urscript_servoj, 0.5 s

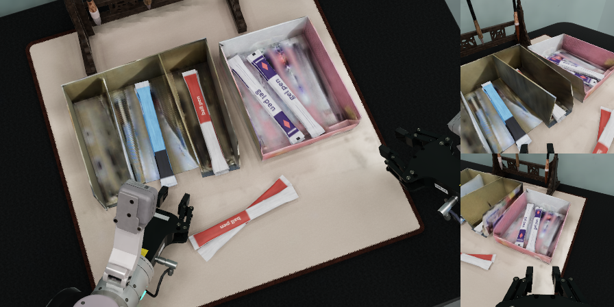R joints 25 89 -68 -119 69 -10 -10, 419 -261 122, 78 41 -47, 47 -88 1, 28. L joints -28 46 65 -104 -54 19 17, 452 56 45, 68 -52 -51, -59 -81 4, 28. Camera 179 49 1000, 31 -9 -95, -28 -96 0
servoj([0.4365, 1.5490, -1.1814, -2.0703, 1.2088, -0.1818, -0.1754]) # right
rq_move(158) # right
servoj([-0.4873, 0.7994, 1.1338, -1.8215, -0.9363, 0.3260, 0.2893]) # left
rq_move(158) # left

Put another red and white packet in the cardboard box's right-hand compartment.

rq_move(156) # right
servoj([-0.6029, 0.9321, 1.2024, -1.7513, -0.8176, 0.2338, -0.2121]) # left
rq_move(157) # left
